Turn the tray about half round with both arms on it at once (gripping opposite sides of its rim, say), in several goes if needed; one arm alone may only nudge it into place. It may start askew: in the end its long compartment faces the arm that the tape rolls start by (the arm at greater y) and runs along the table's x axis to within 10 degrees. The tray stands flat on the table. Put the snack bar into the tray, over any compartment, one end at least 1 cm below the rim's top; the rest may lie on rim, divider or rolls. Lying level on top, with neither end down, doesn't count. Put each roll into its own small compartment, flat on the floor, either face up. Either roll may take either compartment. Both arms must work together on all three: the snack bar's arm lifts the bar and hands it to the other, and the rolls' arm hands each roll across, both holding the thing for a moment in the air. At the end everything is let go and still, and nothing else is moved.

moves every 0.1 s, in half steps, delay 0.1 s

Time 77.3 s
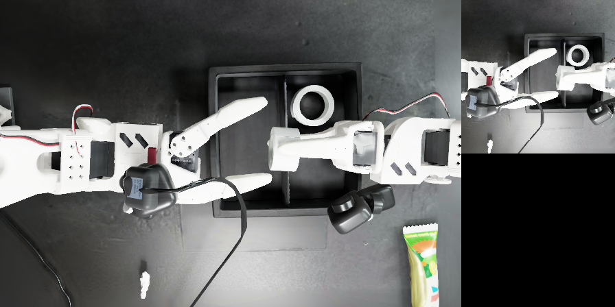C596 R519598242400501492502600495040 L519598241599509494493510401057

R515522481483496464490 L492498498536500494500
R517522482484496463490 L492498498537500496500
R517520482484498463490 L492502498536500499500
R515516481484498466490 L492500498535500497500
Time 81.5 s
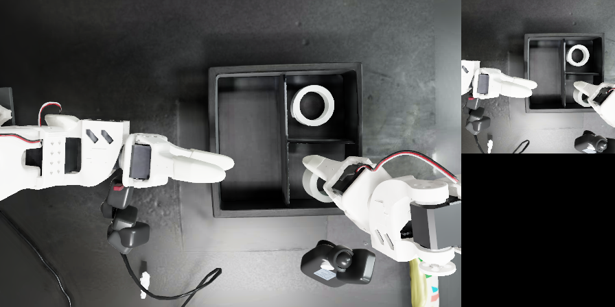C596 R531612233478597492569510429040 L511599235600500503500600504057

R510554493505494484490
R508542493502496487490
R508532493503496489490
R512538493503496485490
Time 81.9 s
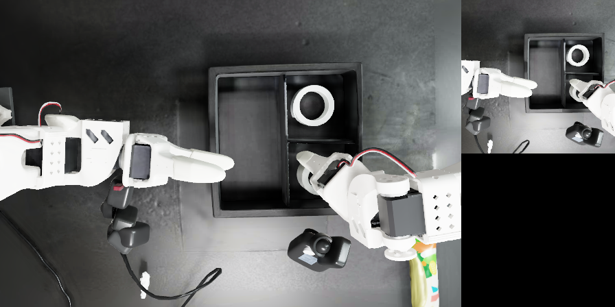C596 R532621233486599494570505429040 L511599235600500503500600504057

R510532493502496487490
R510522493501494490490
R510512493502494492490
R509506491502494495506
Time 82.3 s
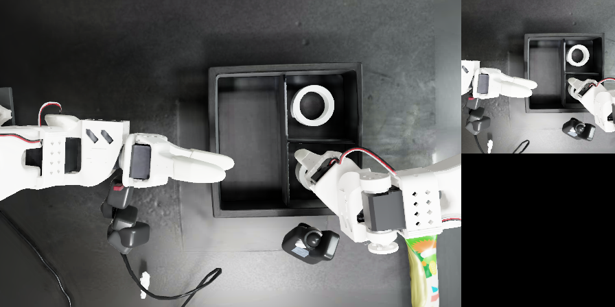C596 R531625233489599494570503429040 L511599235600500503500600504057

R509506491502494495500
R511506492502494495514
R511508492502494495508
R510480493501496497505
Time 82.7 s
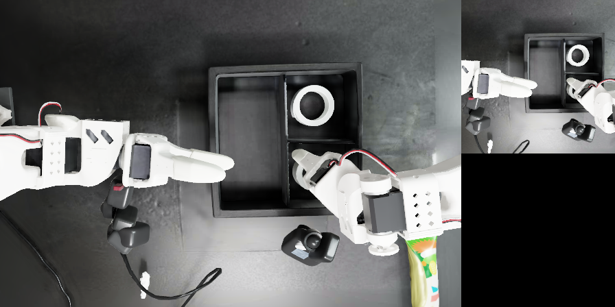C596 R531625233489599494570504429046 L511599235600500503500600504057

R506448494500496504500
R509440495499496507500
R508444493498496513500
R527464474501486502500
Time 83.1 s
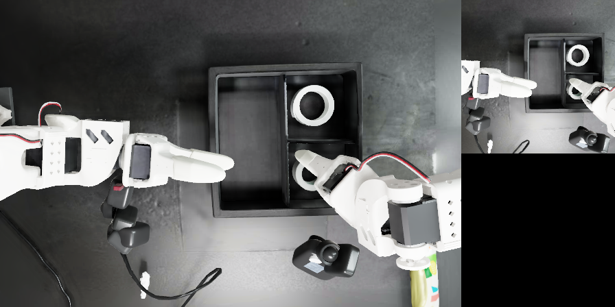C596 R531614233480598493570509429049 L511599235600500503500600504057

R548482454504476491500
R541500462505480488500
R540506465506480485500
R552514454508474482500
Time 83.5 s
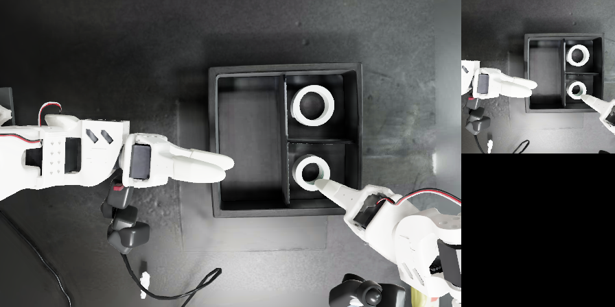C596 R536608226480598491577510437049 L511599235600500503500600504057

R548512458508476485500
R546512464509476486500
R554512453511470487500
R544510463508476489500
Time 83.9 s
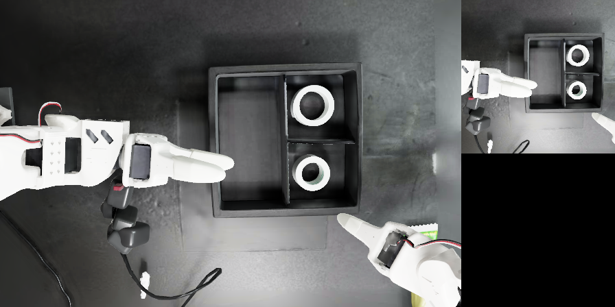C596 R544609217487599492587508451049 L511599235600500503500600504057

R541512466507476492500
R550512455508468493500
R541510466506476494500
R539510467505476497500
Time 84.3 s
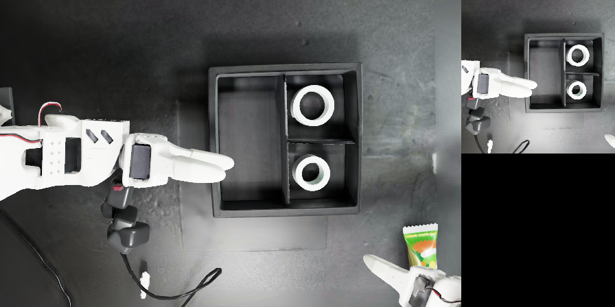C596 R552610208491599494594506467049 L511599235600500503500600504057

R549512455505468497500
R539510467505476497500
R535510472505478497505
R541512466507474496505
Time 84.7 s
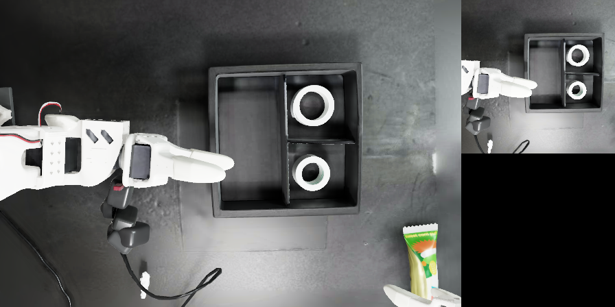C596 R558611200491599494598507482049 L511599235600500503500600504057

R543514466507474496500
R524510485505486497500
R522510486507488496500
R525512484507486496500
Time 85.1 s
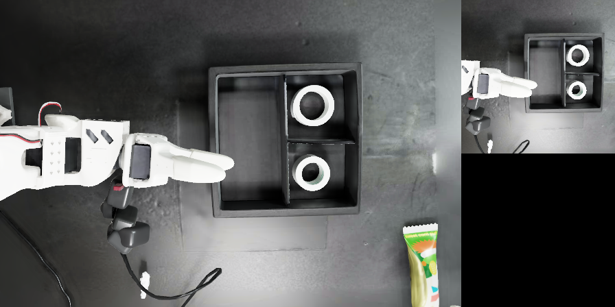C596 R564611194491599492599508494053 L511599235600500503500600504057

R525512484507484496500
R521510489507488496500
R520512491507488496500
R521512493509490495500
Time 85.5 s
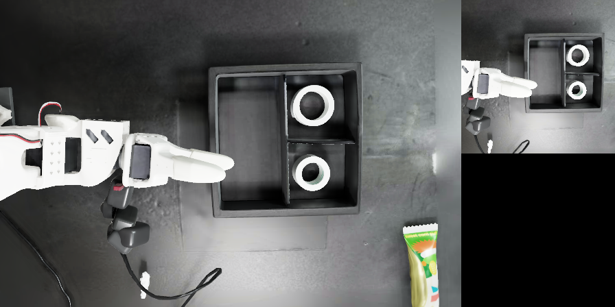C596 R566611190491599491600510501053 L511599235600500503500600504057

R519510494509490495500
R519510494509490495500
R519512497509490495500
R516512500507492496500
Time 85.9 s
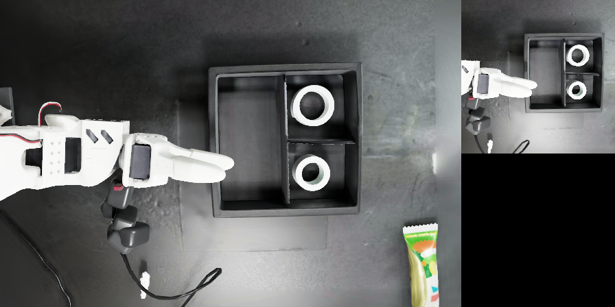C596 R568611188491599491599509506053 L511599235600500503500600504057

R511510503507496496500
R509508504507496496500
R509510504507496496500
R509510504507496496500
R511510503507496496500
R509510504507496496500
R510510506509496495500
R512510505509496495500
R509510504507496496500
R509510504507496496500
R509510504507496496500
R510510506509496495500
R509538509511496494500
R510566510514496492500
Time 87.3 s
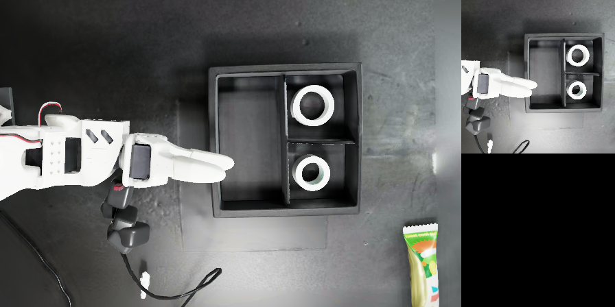C596 R569612188491599491599510506053 L511599235600500503500600504057

R511568512514496492500
R513560511511494494500
R513550511509494495500
R513544511511494494500
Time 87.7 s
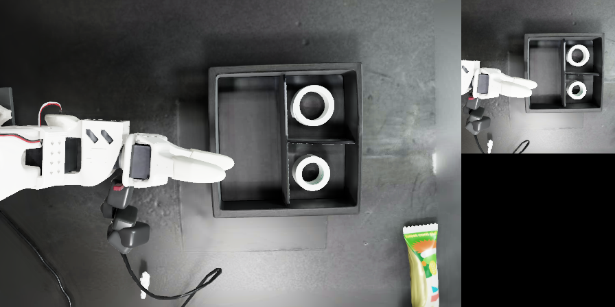C596 R568622188492599493599509507053 L511599235600500503500600504057

R503526510509498495483
R492512511509500495483
R491508509507500496471
R495508507507500496479
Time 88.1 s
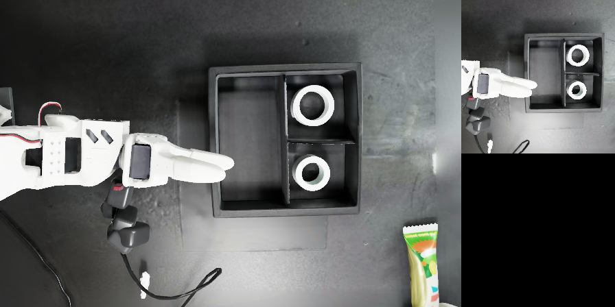C596 R568626188492599493599508507035 L511599235600500503500600504057

R498508508509496495470
R498510508509496495477
R500510509509498495478
R505510509509498495478
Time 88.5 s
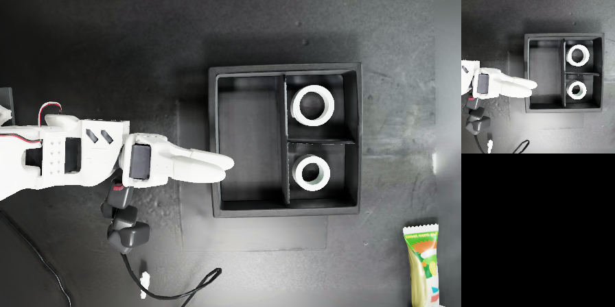C596 R566625188492599493599508507023 L511599235600500503500600504057

R507482508504492498478
R507454508498486501490
R506444506492478507490
R506452506490474507490
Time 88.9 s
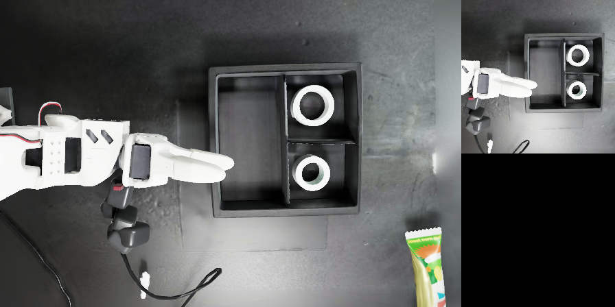C596 R565619187490599489599511512023 L511599235600500503500600504057

R507456508493474508490
R504456507493474508490
R506478506500484504490
R507502508505494497490
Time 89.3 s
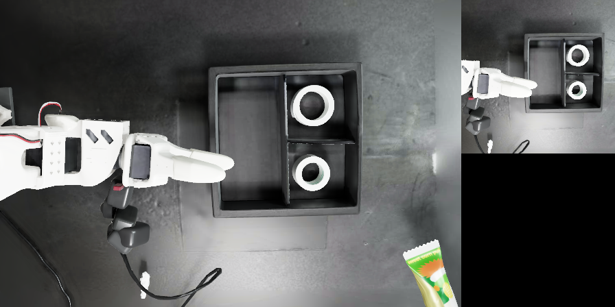C596 R565607187484596477594522527023 L511599235600500503500600504057

R507512508509496495490
R507510508507496496490
R507510508509498495490
R507510508509498495490
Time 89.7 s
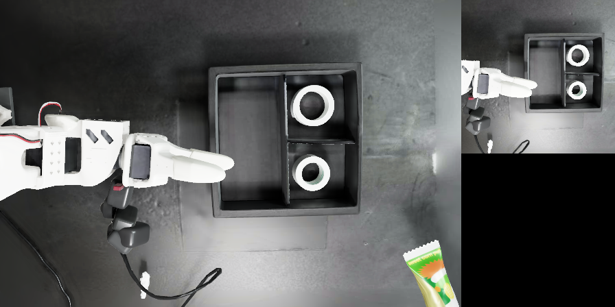C596 R565607187484596477593523528023 L511599235600500503500600504057

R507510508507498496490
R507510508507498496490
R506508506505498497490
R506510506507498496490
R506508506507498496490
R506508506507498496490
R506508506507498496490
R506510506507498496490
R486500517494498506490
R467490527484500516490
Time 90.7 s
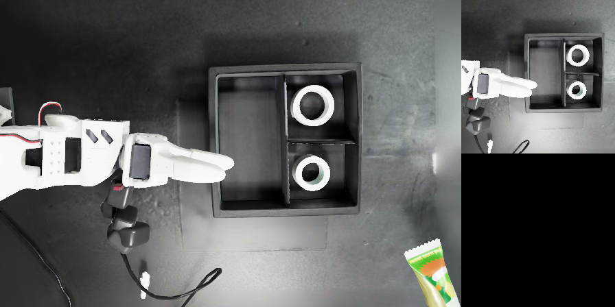C596 R565607188483596476593523527023 L511599235600500503500600504057

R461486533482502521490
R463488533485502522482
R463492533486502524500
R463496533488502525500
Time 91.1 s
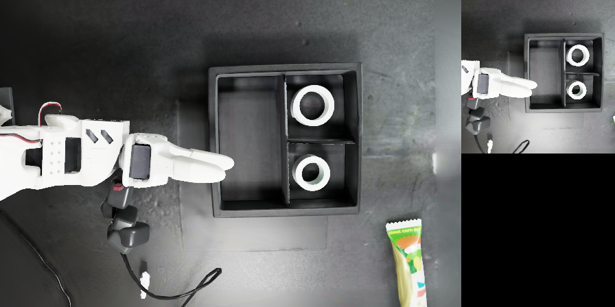C596 R556601194465585461588544519000 L511599235600500503500600504057

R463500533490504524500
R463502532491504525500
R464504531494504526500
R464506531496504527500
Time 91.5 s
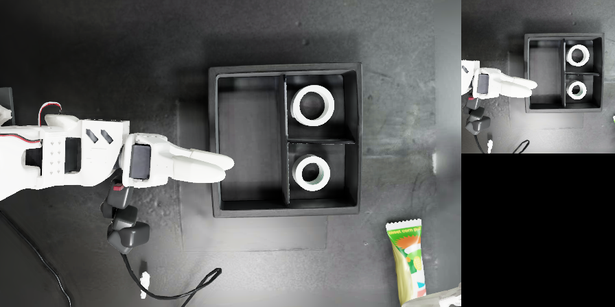C596 R547598201445570454576565508000 L511599235600500503500600504057

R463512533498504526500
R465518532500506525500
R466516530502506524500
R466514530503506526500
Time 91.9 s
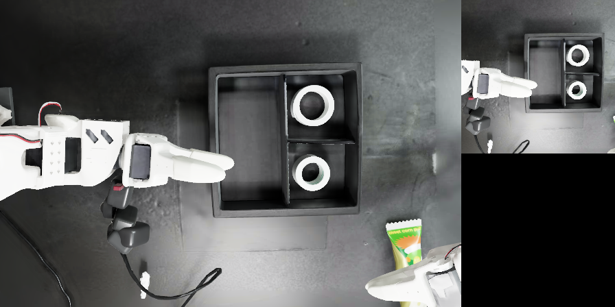C596 R539596208427550454556583500000 L511599235600500503500600504057

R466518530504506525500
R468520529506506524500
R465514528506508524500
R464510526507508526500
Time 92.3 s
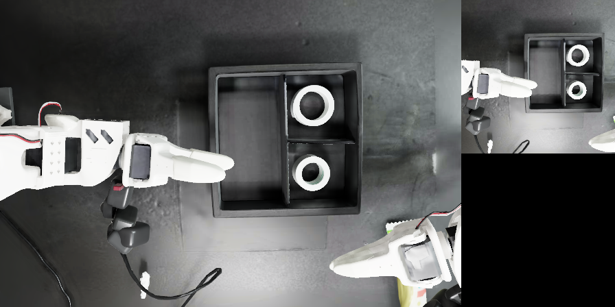C596 R531594214414529459533594496000 L511599235600500503500600504057

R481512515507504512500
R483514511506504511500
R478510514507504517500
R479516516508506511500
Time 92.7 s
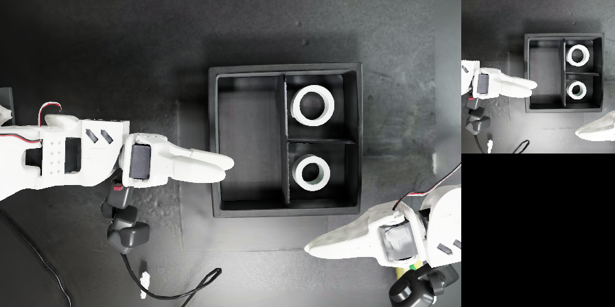C596 R526595218408516464518598497000 L511599235600500503500600504057

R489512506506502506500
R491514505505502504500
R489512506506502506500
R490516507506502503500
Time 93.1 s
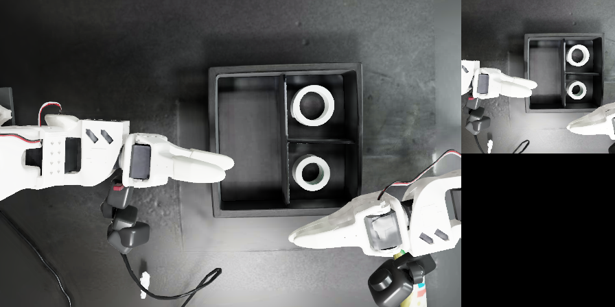C596 R523594220406507467508600498000 L511599235600500503500600504057

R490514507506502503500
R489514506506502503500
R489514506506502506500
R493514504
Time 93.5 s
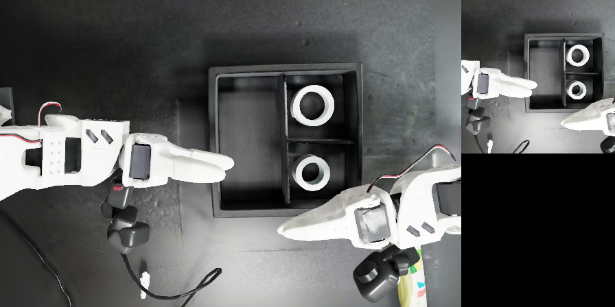C596 R521594222405501469501600499000 L511599235600500503500600504057

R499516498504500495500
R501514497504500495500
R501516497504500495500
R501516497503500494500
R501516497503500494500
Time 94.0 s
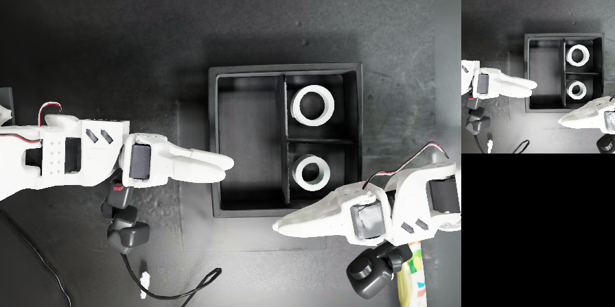C596 R520594223405499470499600499000 L511599235600500503500600504057

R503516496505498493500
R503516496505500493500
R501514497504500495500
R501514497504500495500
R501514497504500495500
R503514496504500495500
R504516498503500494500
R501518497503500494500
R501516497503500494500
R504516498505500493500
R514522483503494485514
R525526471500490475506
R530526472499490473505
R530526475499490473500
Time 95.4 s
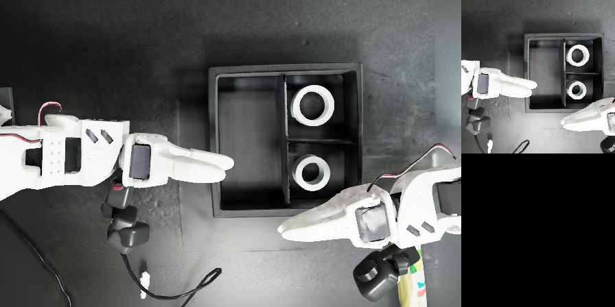C596 R522595221405504468505600499006 L511599235600500503500600504057

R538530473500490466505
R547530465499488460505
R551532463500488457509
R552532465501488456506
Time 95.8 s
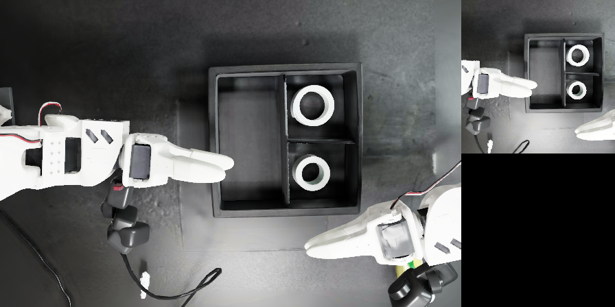C596 R528597216410523462527596496010 L511599235600500503500600504057

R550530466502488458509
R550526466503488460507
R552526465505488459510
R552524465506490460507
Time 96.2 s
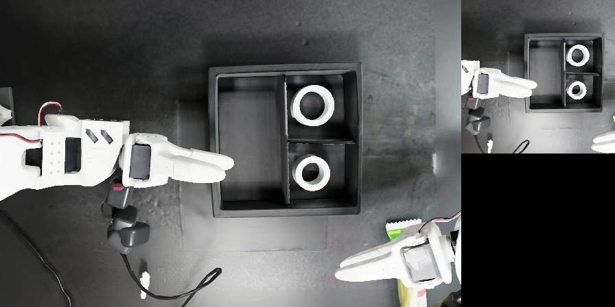C596 R536601210424547456554584497020 L511599235600500503500600504057

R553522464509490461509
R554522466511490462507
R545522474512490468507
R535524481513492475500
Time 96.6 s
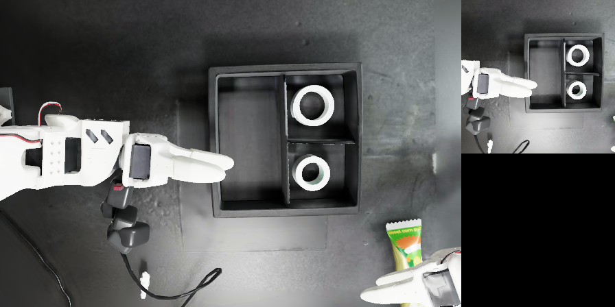C596 R545605204441567455574567503030 L511599235600500503500600504057

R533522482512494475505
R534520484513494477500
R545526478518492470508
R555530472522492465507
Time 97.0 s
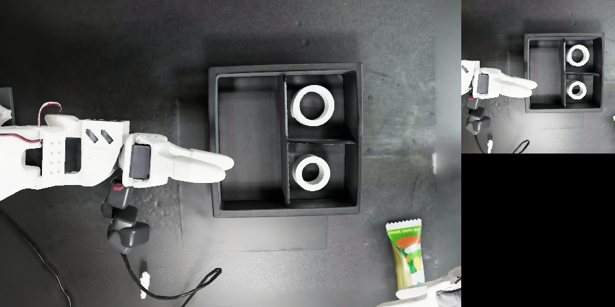C596 R550606200452577457583556508036 L511599235600500503500600504057

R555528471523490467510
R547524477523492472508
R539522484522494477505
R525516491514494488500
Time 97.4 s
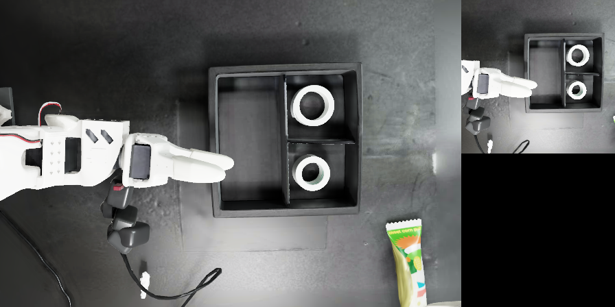C596 R558609194470589465592537516047 L511599235600500503500600504057

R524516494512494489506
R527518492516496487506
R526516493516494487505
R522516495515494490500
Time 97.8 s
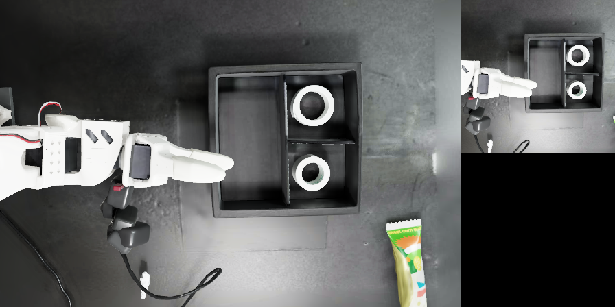C596 R561610192476592470594530519052 L511599235600500503500600504057

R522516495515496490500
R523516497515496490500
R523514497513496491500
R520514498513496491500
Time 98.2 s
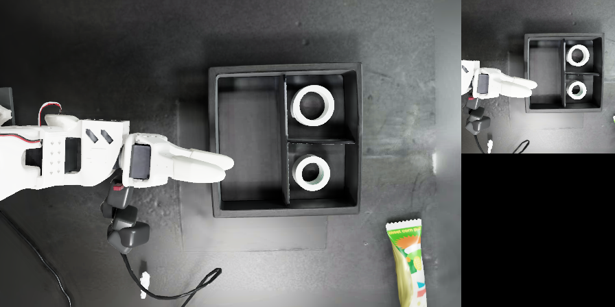C596 R564611190481595474595525520054 L511599235600500503500600504057

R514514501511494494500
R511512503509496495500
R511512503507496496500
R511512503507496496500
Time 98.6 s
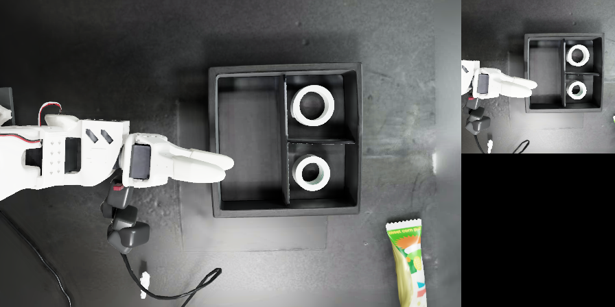C596 R565611189482595476595523521054 L511599235600500503500600504057

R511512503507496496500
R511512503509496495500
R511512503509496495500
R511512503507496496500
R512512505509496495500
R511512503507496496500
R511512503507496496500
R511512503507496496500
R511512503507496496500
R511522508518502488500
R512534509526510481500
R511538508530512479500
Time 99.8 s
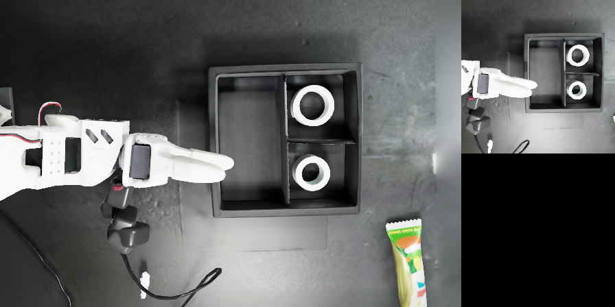C596 R564613190485597481597518519054 L511599236600500503500600504057

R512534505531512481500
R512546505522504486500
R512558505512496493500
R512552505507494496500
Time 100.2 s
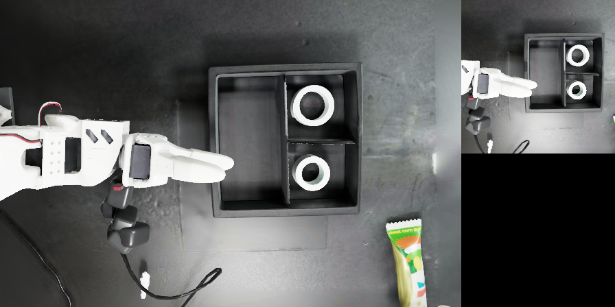C596 R564620190493600494599507512054 L511599236600500503500600504057

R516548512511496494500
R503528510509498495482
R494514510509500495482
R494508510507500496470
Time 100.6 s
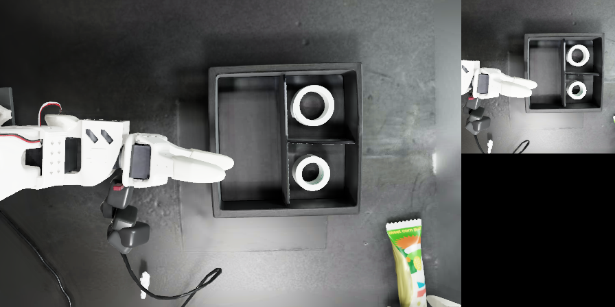C596 R564626190494600495599507512044 L511599236600500503500600504057

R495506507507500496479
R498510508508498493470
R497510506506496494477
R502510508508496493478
